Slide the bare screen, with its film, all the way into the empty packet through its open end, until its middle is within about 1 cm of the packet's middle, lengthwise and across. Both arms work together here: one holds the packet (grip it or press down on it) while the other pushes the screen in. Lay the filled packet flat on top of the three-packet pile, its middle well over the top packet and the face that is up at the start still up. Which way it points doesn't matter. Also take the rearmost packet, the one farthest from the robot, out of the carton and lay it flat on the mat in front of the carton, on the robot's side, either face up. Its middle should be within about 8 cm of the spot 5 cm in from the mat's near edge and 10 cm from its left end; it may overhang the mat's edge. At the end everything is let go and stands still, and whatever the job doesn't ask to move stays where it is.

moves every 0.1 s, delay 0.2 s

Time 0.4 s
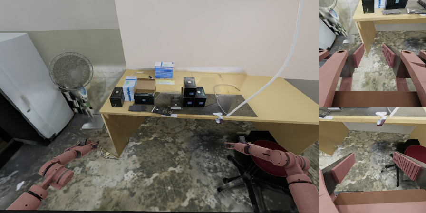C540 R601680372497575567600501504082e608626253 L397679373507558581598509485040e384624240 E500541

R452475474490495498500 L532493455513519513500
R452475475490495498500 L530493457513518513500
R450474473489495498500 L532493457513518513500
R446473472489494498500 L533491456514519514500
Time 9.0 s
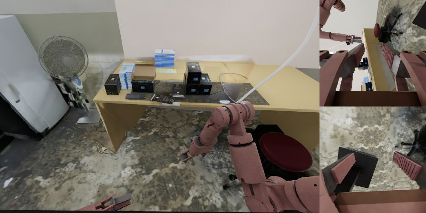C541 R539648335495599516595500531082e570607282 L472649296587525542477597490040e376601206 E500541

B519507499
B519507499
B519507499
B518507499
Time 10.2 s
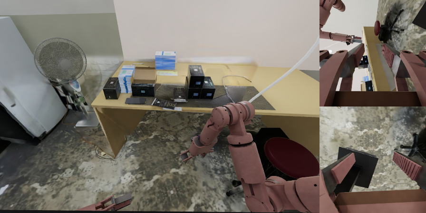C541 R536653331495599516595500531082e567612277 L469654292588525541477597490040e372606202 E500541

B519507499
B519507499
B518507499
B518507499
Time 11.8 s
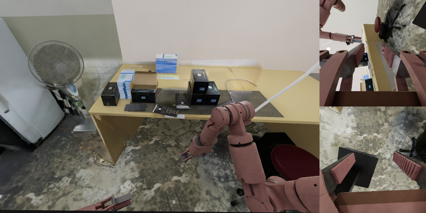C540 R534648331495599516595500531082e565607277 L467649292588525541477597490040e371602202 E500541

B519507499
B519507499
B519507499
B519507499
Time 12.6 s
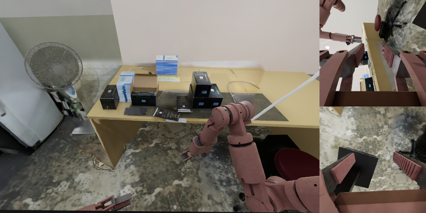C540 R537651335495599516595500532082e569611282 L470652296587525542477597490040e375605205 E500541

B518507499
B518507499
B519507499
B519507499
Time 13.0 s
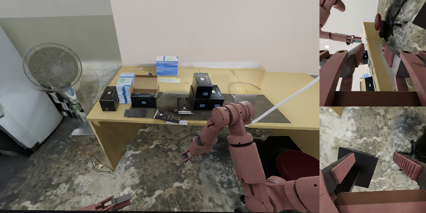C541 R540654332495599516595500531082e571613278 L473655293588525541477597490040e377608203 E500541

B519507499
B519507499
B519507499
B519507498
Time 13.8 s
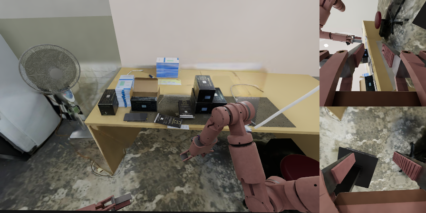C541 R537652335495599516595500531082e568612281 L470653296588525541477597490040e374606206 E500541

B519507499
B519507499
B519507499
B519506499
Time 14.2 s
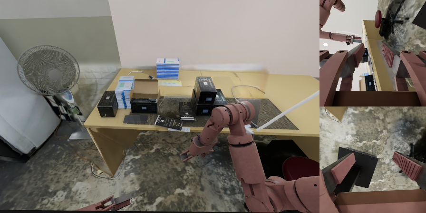C540 R538651335495599516595500531082e569610281 L471652296587525542477597490040e375605206 E500541

B519506499
B518507499
B518507499
B518507499
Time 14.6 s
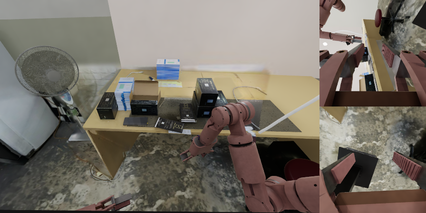C541 R537653337495599516595500531082e568612283 L470654298587525542477597490040e374606208 E500541

B519507499
B519507499
B519507499
B519507499
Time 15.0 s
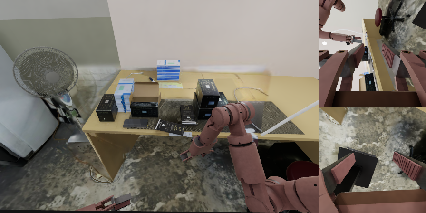C541 R537652332495599516595500531082e568611279 L470653294588525541477597490040e374606204 E500541

B519507499
B519507499
B519507499
B518507499
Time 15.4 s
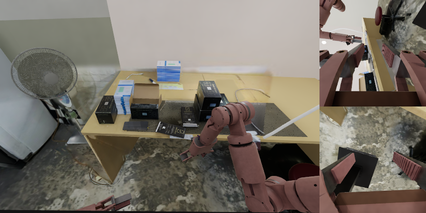C541 R538652334495599516595500530082e569611280 L471653296588525541477597490040e374606206 E500541

B518507499
B518507499
B519507499
B519507499
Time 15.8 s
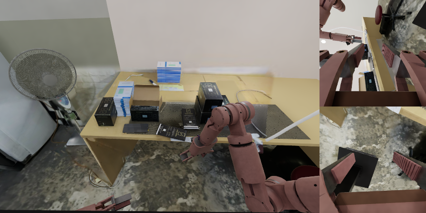C541 R538652334495599516595500530082e569611281 L471653296588525541477597490040e374606207 E500541

B519507499
B519507499
B518507499
B518507499
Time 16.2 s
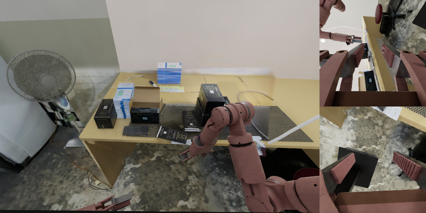C540 R533648332495599516595500531082e564608279 L466649294588525541477597490040e370602204 E500541

B518507499
B519507499
B519507499
B519507499
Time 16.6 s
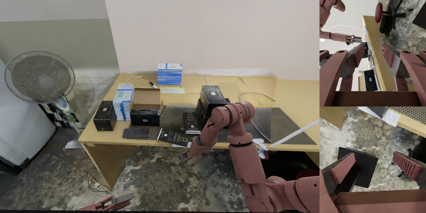C540 R539653334495599516595500531082e570612281 L472654296588525542477597490040e376607206 E500541

B519507499
B519507499
B519507499
B518507499
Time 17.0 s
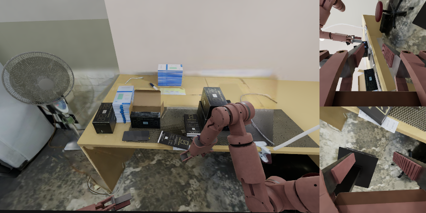C541 R534653332495599516595500530082e565612278 L467654294588525541477597491040e370607205 E500541

B518507499
B518507499
B518507498
B519507499
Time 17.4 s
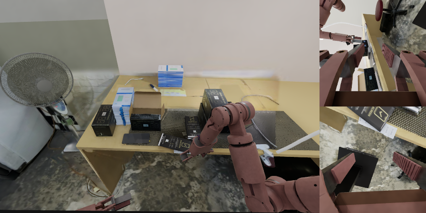C540 R538654333495599516595500532082e570613280 L471655293587525543477597490040e376607203 E500541

B519507499
B519507499
B519507499
B519507499
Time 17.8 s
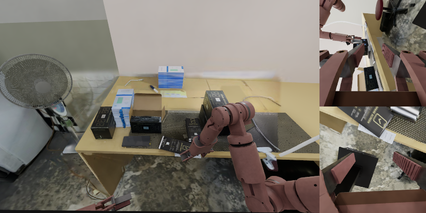C541 R539656332495599516595500531082e570615279 L472657293587525542477597490040e376610204 E500541

B519507499
B519507499
B518507499
B518507499
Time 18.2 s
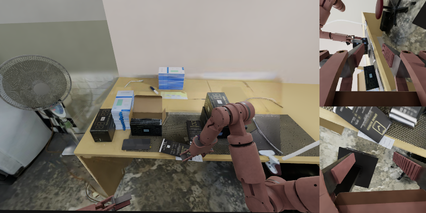C541 R537653332495599516595500532082e569612278 L470654292587525542477597490040e375607201 E500541

B518507499
B518507499
B519507499
B519506499
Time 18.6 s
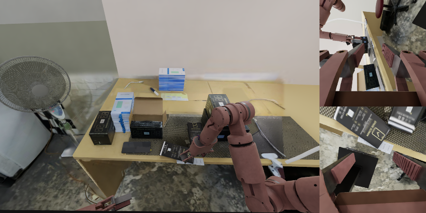C540 R536652335495599516595500531082e567611281 L469653296588525541477597490040e373606206 E500541

B519506499
B519507499
B519507498
B519507499
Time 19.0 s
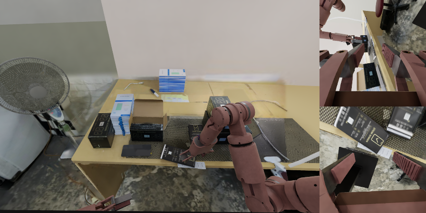C541 R536654332495599516595500531082e567613279 L469654293588525542477597490040e373607204 E500541

B519507499
B518507499
B518507499
B518507499
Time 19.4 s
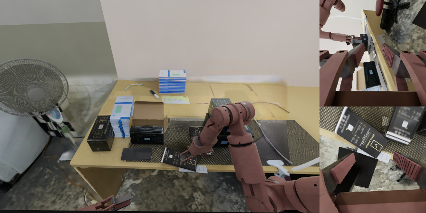C541 R537652335495599516595500531082e568611281 L470653296588525541477597490040e374606206 E500541

B518507499
B519507499
B519507499
B519507499
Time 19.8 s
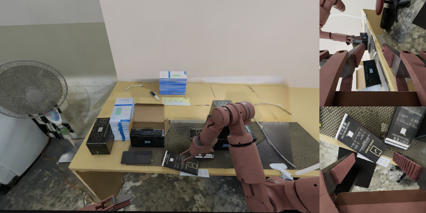C540 R537653333495599516595500530082e568612279 L470654294588525541477597490040e373607205 E500541

B519507499
B518507499
B518507499
B518507499
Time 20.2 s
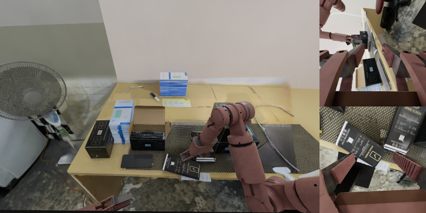C541 R540648333495599516595500530082e570607279 L472649295588525541477597491040e375602206 E500541

B519507499
B519507499
B514506499
B509505499
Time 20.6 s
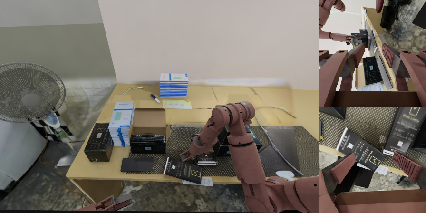C542 R536655335495599516595500530082e566614281 L468656297588525540477597491040e371609208 E500541

B504504500
hold
hold
hold
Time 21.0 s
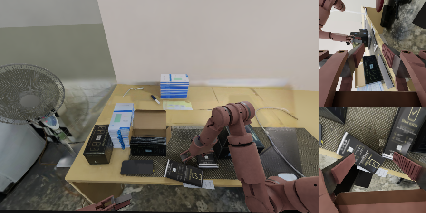C541 R536653331495599516595500531082e567612277 L469654292587525542477597490040e373607202 E500541

R499502501500504500500
R498503501500507500500
R496505501500511499500
R494507503499516499500
R492509503499522500500e491494500
R491510504499526499500e491493502
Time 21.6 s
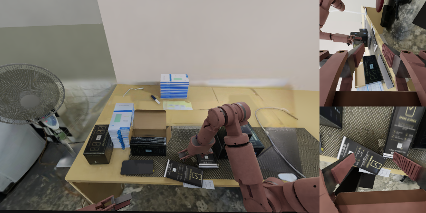C541 R534655332499599516599499513082e564610276 L469654292587525542477597490040e373607202 E500541

R491510505499525499500
R491510504500524499500
R491511503499525499500
R490510504499526499500e493488512
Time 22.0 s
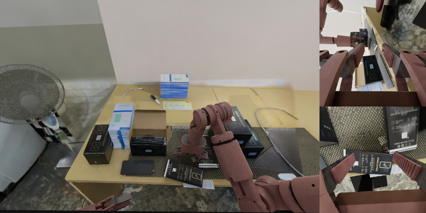C541 R530660335508599514595497468082e558606277 L469654292587525542477597490040e373607202 E500541

R492513503499522499500e500492515
R495515505500517499500
R496515502500511499500
R497514499499505500500
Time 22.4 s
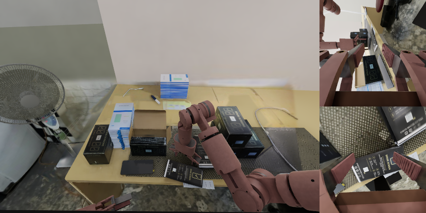C541 R528665336513599510581496441082e555602279 L469654292587525542477597490040e373607202 E500541

R499511500e511505510
R500508500e514506511
R503504502
hold
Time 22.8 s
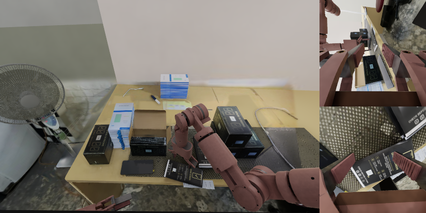C541 R527670336513599509578495437082e556602281 L469654292587525542477597490040e373607202 E500541

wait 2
R500502500
R500503500
R500503500
R500502500e508503507
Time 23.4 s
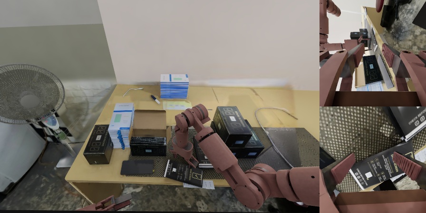C541 R527670336513599509578495437082e558603282 L469654292587525542477597490040e373607202 E500541

Re509503508
R502502502
R500503500
R500503500
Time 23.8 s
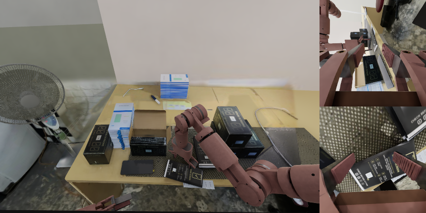C541 R527671336513599509578495437082e559603284 L469654292587525542477597490040e373607202 E500541

R500502500
R500502500e507502506
R500502500e508502507
R501502500
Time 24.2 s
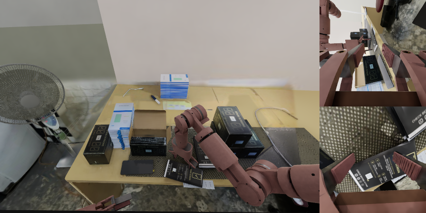C541 R526672336513599509578496437082e560603284 L469654292587525542477597490040e373607202 E500541

R501502500
R500502500
R500503500
R500503500
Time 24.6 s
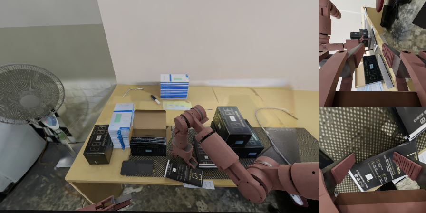C541 R527673336513599509578496437082e562604286 L469654292587525542477597490040e373607202 E500541

R500502500e506501505
R500502500e506501505
R501502501
R500502500
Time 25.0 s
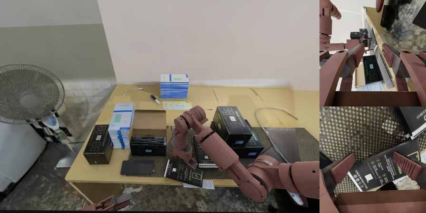C541 R526674336513599509578496437082e563604287 L469654292587525542477597490040e373607202 E500541

R500502500
R500502500
R500500500
hold
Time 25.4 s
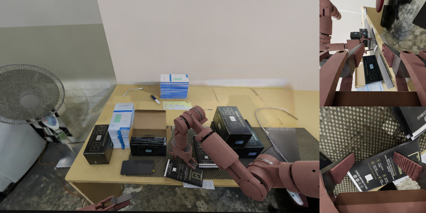C541 R526674336513599509578496437083e563604287 L469654292587525542477597490040e373607202 E500541

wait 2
R499502500
R499502499500499500500
R495501497500496500500
R491501495500493500500
R489501494500492500500
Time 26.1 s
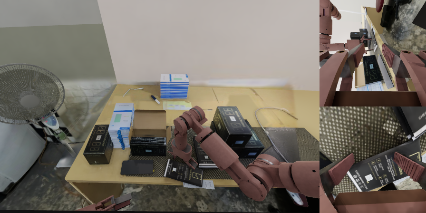C541 R526674336513599510580495440085e563604287 L469654292587525542477597490040e373607202 E500541

R488501493500492500506
R488501494500491500500
R490501495500490500500e503499505
R491500495500489500500e505500506
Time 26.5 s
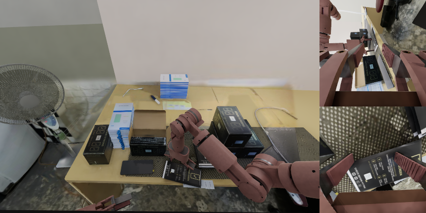C541 R521674334512599512587495451086e562603286 L469654292587525542477597490040e373607202 E500541

R492500497500487500500
R492501496500487500500
R493501496500488500500
R494500497500487500500
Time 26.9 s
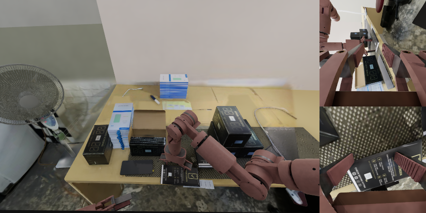C541 R517674332509599513595496468086e563603287 L469654292587525542477597490040e373607202 E500541

R494500498500487500500
R495501498500487500500
R495501497500487500500
R495501498500488500500
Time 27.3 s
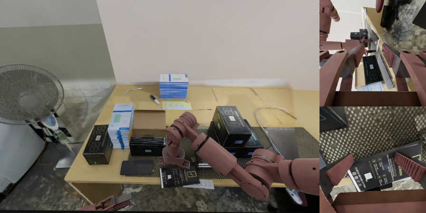C541 R514674330506599515599496487086e564604287 L469654292587525542477597490040e373607202 E500541

R495500498500487500500
R496500498500487500500
R496501498500487499500
R496501499500487499500
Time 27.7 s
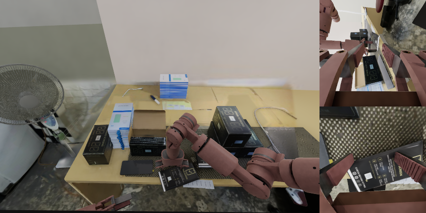C541 R511674329503599516600496506086e566604288 L469654292587525542477597490040e373607202 E500541

R497501499500487500500
R496501499500486500500
R496501498500486500500
R497501498500487500500
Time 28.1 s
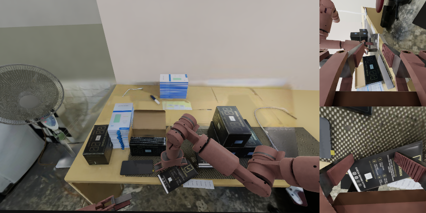C541 R509674329500599516596496527086e567604289 L469654292587525542477597490040e373607202 E500541

R500500500500500500500 B500500500
R500500500500500500500
R498499499500495500500
hold
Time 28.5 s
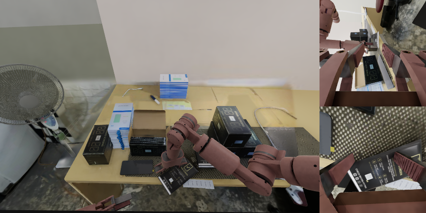C541 R509674328499599515595496531084e567604290 L469654292587525542477597490040e373607202 E500541

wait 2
R500500500500499500500
R499501500500498500500
R498501500500493500500
R497501499500489500500
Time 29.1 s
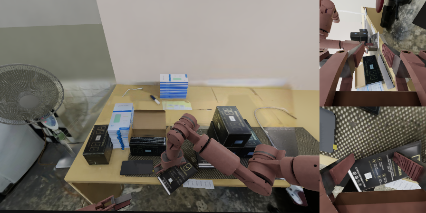C541 R509674328499599516594496533083e568604290 L469654292587525542477597490040e373607202 E500541

R497501499500488500500
R497500499500487500500
R497500499500487500500
R497500500500488500500
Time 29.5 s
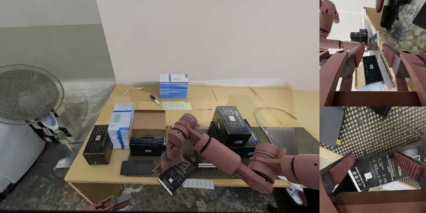C541 R507674328496599515587496550083e569604291 L469654292587525542477597490040e373607202 E500541

R499501500500491500500
R500501500500493500500
R500500500500496500500
hold
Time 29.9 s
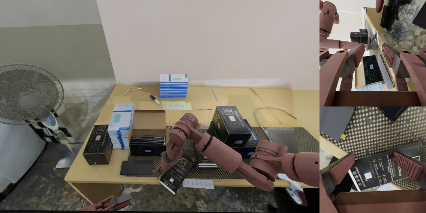C541 R506674328493599514578496562083e570604292 L469654292587525542477597490040e373607202 E500541

hold
hold
R500496500
R500491500
R497484500500498501500
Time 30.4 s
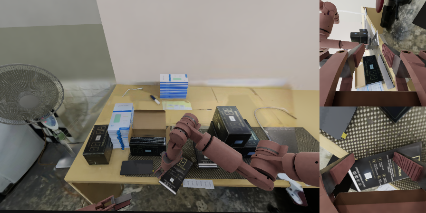C541 R507673327494599514578496563083e571604293 L469654292587525542477597490040e373607202 E500541

R494478500501495503500
R489480501503490506490
R484484501504485509490
R479491500504481511465
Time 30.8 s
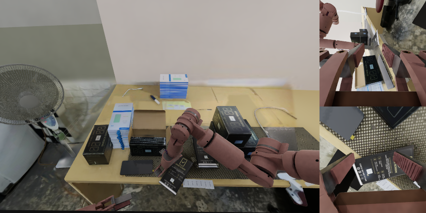C541 R503664327485598515570500572077e573604295 L469654292587525542477597490040e373607202 E500541

R477496500505478512471
R477497499505477513481
R476498500505478514500
R477499499505478513500
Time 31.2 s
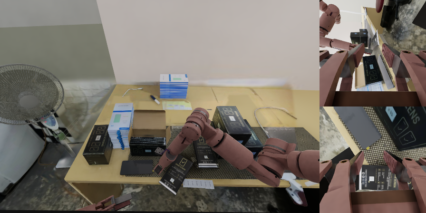C541 R493662327464592514544504590044e580606296 L469654292587525542477597490040e373607202 E500541

R477499499505477513500
R476500501504480512500
R477503502503484510500
R476507504502489507500
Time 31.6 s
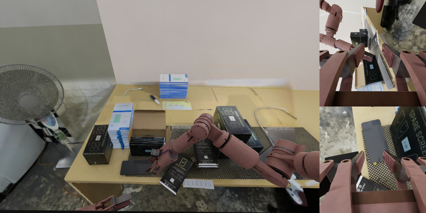C541 R481662327441581503507501600044e585608296 L469654292587525542477597490040e373607202 E500541

R476512507501493504500
R477511508500497502500
R480512507
R485509505
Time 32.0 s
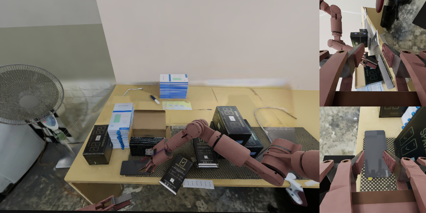C541 R472666330436577499498500600044e580606297 L469654292587525542477597490040e373607202 E500541

R492506502
R497503501
hold
hold
